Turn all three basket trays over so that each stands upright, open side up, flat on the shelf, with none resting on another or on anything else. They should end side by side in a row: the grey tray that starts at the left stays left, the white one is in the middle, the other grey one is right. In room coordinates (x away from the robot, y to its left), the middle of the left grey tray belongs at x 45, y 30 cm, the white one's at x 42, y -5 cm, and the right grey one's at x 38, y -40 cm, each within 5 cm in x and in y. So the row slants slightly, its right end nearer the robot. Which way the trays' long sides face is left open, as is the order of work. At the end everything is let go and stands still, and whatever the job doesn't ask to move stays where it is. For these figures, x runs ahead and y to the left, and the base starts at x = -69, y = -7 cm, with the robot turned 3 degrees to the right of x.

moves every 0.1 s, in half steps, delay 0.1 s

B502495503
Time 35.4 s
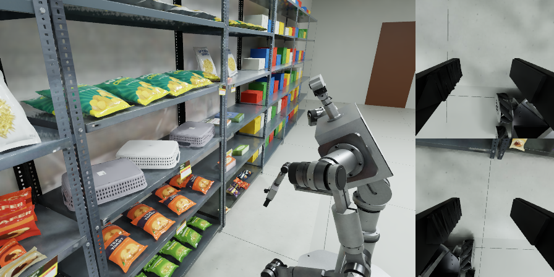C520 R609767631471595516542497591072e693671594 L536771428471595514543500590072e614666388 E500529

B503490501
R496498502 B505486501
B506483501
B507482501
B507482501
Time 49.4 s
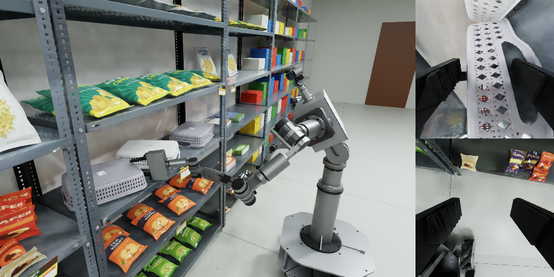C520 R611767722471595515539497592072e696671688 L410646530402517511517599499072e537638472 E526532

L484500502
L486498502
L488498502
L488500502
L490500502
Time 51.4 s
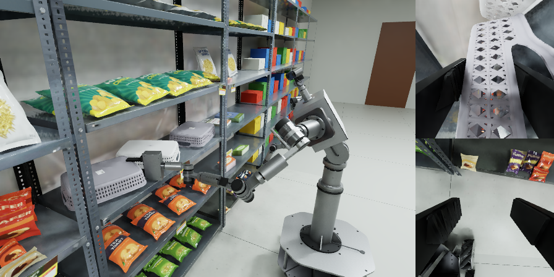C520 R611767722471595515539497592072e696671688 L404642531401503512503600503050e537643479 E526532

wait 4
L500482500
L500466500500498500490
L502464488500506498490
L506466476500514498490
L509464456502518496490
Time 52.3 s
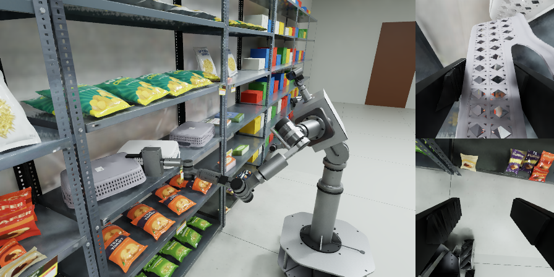C520 R611767722471595515539497592072e696671688 L404636530401504516505600506049e537640475 E526532

L511466446504520490490
L515466446514514500490
L519468456526512512490
L528478462530510514490
L534476462530508516490
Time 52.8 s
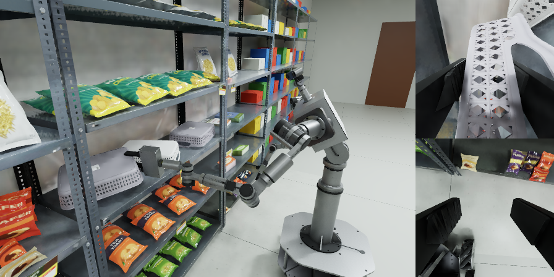C520 R610767722471595515538497592072e696671688 L409627517405498532505598520049e544640463 E526532

L538470468532508516490
L540468470534508514490
L542466474532510514490
L542468476532510514490
L536472478532508514490
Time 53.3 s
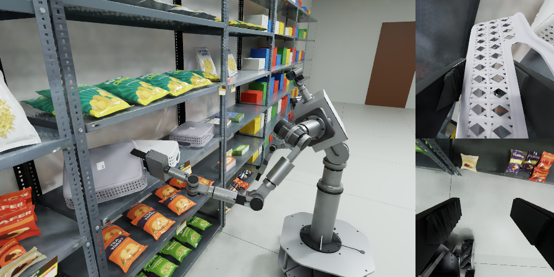C520 R610767722471595515538497592072e696671688 L420619510410475537496587549049e556659476 E526532

L528476478532508514490
L518478476534510512490
L510480476534510510490
L508484476532512510490
L506486476532512510490
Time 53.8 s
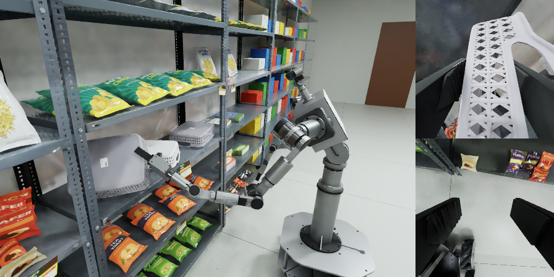C520 R610767722471595515538497592072e696671688 L426613504418454534494566575049e557665488 E526532

L504490474534510508490
L504494476534510508490
L504496476534512506490
L502498474534512504490
L500502474534512504490
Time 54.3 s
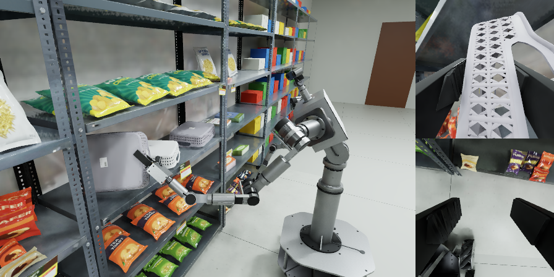C520 R610767722471595515538497592072e696671688 L427611498425439525501537593049e554665494 E526532

L500504476534512504490
L500508476534512502490
L500510474534512500490
L500506486518506500490
L498508488516508498490
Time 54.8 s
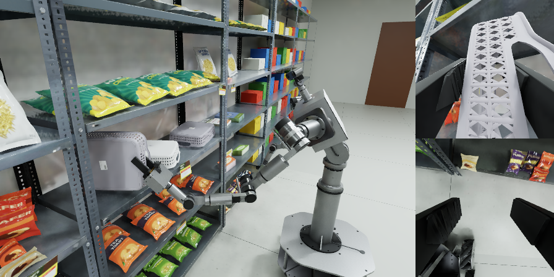C520 R610767722471595515538497592072e696671688 L427613491428432513511507599049e552664498 E526532

L498512480528512498490
L498510486520506498490
L496510488518506498490
L496516482524510496490
L498512484520508496490
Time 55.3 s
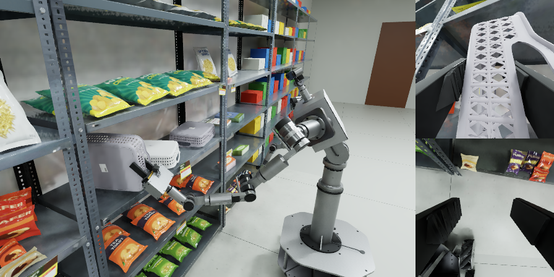C520 R610767722471595515538497592072e696671688 L427617487427432505519486597049e552664500 E526532

L496508484522510496490
L494508478530514494490
L494508476532512492490
L492508478532512490490
L492510480532514490490
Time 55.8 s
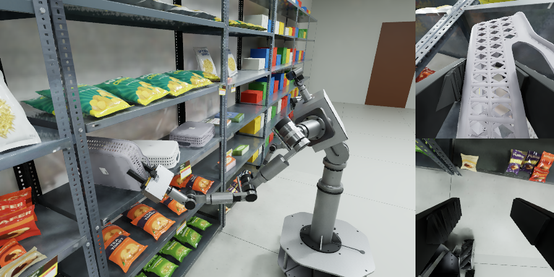C520 R610767722471595515538497592072e696671688 L425620481422437495528459587049e554665501 E526532

L492512480530514490490
L496508488516508494490
L496510490516506494490
L492516484526510490490
L494510488518508492490
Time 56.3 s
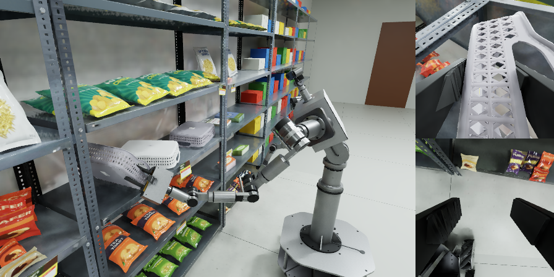C520 R610767722471595515538497592072e696671688 L423623476416446489531437571049e556666502 E526532

L494510490516508492490
L492518486522510490490
L494514488518508492490
L494516490518508492490
L492520490520510490490
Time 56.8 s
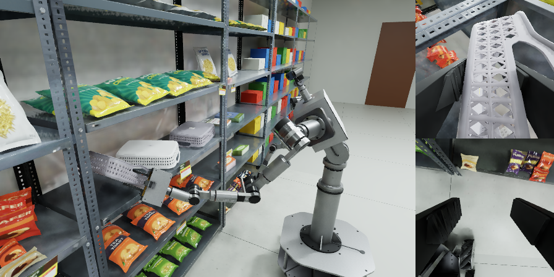C520 R610767722471595515538497592072e696671688 L421628473411457487530422556049e557667501 E526532

L492520490518510490490
L494522490518508488490
L494524492518506488490
L494522492518504490490
L496514496512504494490
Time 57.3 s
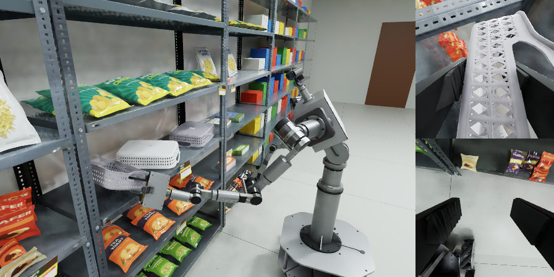C520 R610767722471595515538497592072e696671688 L419635471406470488524411539049e559668499 E526532

L500514498512502494490
L500524498516500490490
L498526500518500488490
L498518500514500492490
L500516498514498494490
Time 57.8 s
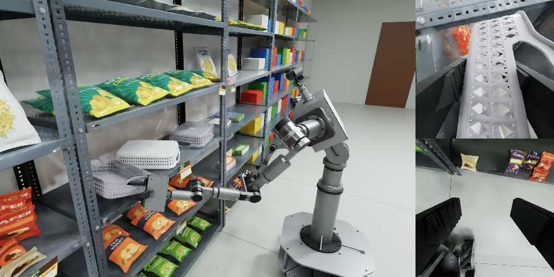C520 R610767722471595515538497592072e696671688 L418641470403480486516405526049e558668504 E526532

L500524498516500490490
L500520500516500492490
L500518500514500492490
L500512500510500494490
L500510500508500496490
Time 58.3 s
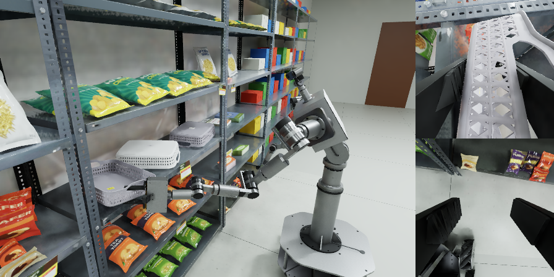C520 R610767722471595515538497592072e696671688 L418647470402491483507401513049e557667511 E526532

L498514502510500494490
L498514500510500494490
L500510500510500496490
L500510500508500496490
L500510500508500496490
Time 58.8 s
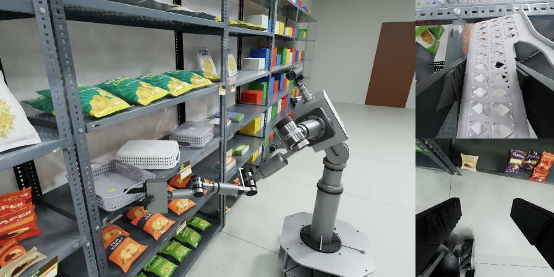C520 R610767722471595515538497592072e696671688 L418650470402497483502400505049e556666514 E526532

L500508500508498496490
L500506500506498498490
L500504500e506506484
L500506500e510508478
L500508502
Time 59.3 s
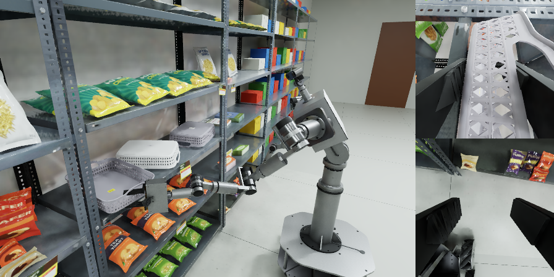C520 R611767722471595515538497592072e696671688 L418652470402500482500400499049e555666516 E526532

L500506500
L500504500
L500506500
L500504500
L500504500
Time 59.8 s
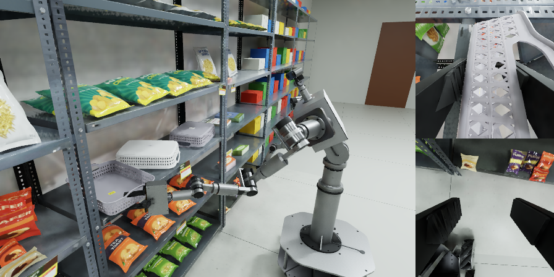C520 R610767722471595515538497592072e696671688 L418654470402501482499400500049e556666514 E526532

L500504500
L500504500
L500504500
L500504500e506504486
L500504500e506504486
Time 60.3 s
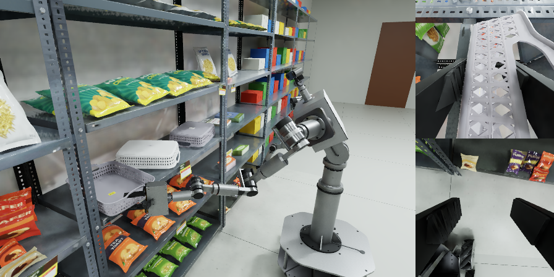C520 R610767722471595515538497592072e696671688 L418655470402500482500400500049e557667514 E526532

L500506500
L500506500
hold
hold
hold
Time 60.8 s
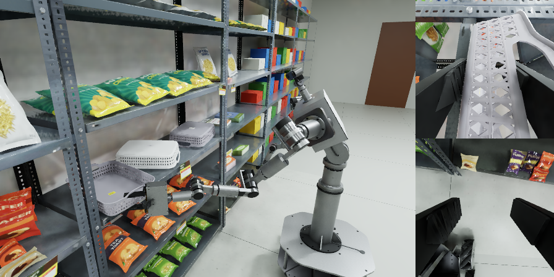C520 R611767722471595515538497592072e696671688 L418655470402500482500400500049e557667512 E526532

hold
L500500500500500498514
L500502500500502498508
hold
hold
hold
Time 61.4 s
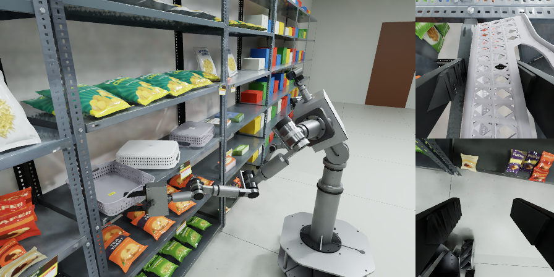C520 R611767722471595515538497592072e696671688 L418655470402500482500400499058e558667511 E526532

hold
L512500504
L524498506
L526500506
L526500506
L526500504
